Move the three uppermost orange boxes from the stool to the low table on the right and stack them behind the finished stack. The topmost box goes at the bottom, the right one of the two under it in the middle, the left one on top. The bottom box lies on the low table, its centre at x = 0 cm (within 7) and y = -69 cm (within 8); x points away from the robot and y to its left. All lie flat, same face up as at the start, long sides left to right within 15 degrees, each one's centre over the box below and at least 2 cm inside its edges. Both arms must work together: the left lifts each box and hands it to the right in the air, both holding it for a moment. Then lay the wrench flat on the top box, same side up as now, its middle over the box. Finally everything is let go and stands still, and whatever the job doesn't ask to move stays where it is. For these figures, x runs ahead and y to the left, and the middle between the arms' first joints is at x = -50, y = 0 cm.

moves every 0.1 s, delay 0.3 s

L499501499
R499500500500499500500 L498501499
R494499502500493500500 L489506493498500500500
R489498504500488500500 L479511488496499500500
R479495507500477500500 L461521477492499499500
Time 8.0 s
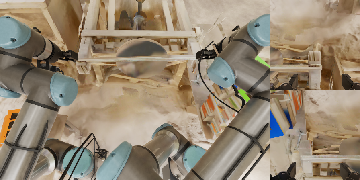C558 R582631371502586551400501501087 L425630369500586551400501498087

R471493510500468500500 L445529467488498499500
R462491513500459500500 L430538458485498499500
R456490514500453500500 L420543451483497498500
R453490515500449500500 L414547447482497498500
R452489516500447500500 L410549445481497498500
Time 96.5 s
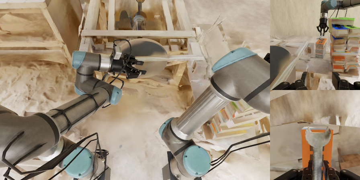C558 R677678389480598503484500401024 L513652377591537518519501402054

R500525500
R500520500
R499515499
R499510499
R499506499
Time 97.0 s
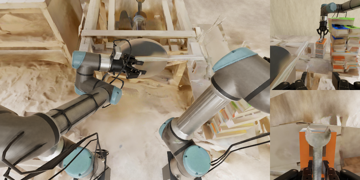C558 R677685389480598503484500401024 L513652377591537518519501402054

R500504500
R500502500
hold
hold
hold
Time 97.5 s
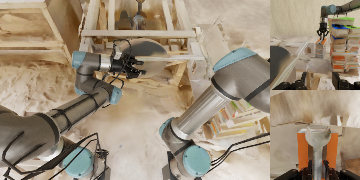C558 R677688389480598503484500401024 L513652377591537518519501402054

hold
R500499500500500500535
R500498500500500500535
R500498500500500500535
R500498500500500500535
R500499500500500500533
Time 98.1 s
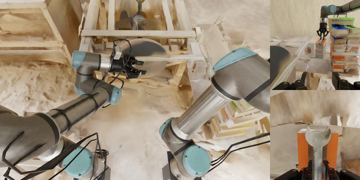C558 R677688389480598503484500401024 L513652377591537518519501402054

R500499500500500500515
R500496500
R500493500
R500482500
R500471501
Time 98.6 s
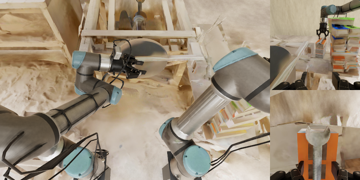C558 R677688389479598503484500401059 L513652377591537518519501402054

R501457503500500501500
R501446506501501503500
R502437512501501506500
R503431517502501509500
R504436518501501511500
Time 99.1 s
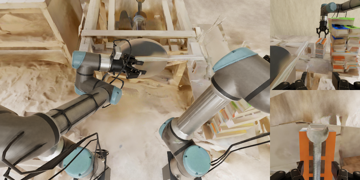C558 R677681389479598503484500401059 L513652377591537518519501402054

R504441518501501511500
R503456514501501509500
R501469510501501506500
R501482506501501504500
R500490504
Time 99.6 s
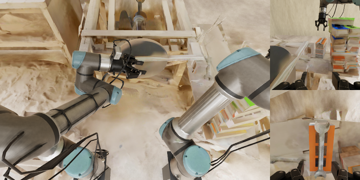C558 R678662394470595505483500401059 L513652377591537518519501402054

R500495502
R500498501
hold
hold
hold
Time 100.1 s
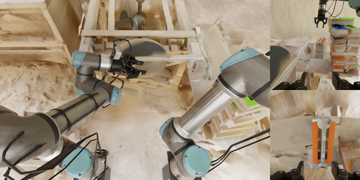C558 R678657396467594506483500402059 L513652377591537518519501402054

hold
hold
hold
hold
hold
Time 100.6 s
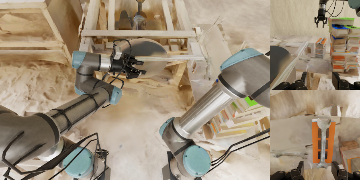C558 R678657396466594506483500402059 L513652377591537518519501402054

hold
hold
hold
hold
hold
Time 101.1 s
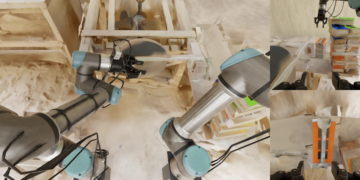C558 R678657396466594506483500402059 L513652377591537518519501402054

done
